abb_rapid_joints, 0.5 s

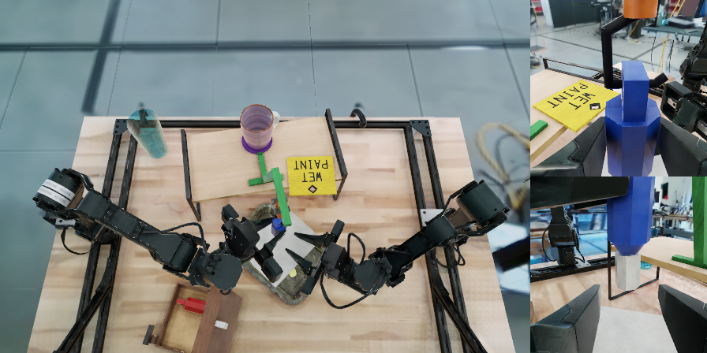R joints 32 106 35 68 59 2, -66 -52 180, 48 87 0, 87 -48 1, 39. L joints -25 102 66 11 -60 -22, -48 -9 248, 61 -77 -20, -78 -62 1, 32. Camera -312 4 1072, 43 1 -91, 1 -100 -1
T_ROB_R: MoveAbsJ [31.7,106.3,34.9,68.0,59.3,1.6], vmax, fine, tool0;
T_ROB_R: g_MoveTo 38.8;
T_ROB_L: MoveAbsJ [-25.0,102.3,66.3,10.5,-59.6,-22.2], vmax, fine, tool0;
T_ROB_L: g_MoveTo 31.8;

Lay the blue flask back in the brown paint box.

T_ROB_R: MoveAbsJ [36.9,103.6,31.8,67.4,64.8,3.0], vmax, fine, tool0;
T_ROB_R: g_MoveTo 40.3;
T_ROB_L: g_MoveTo 19.9;
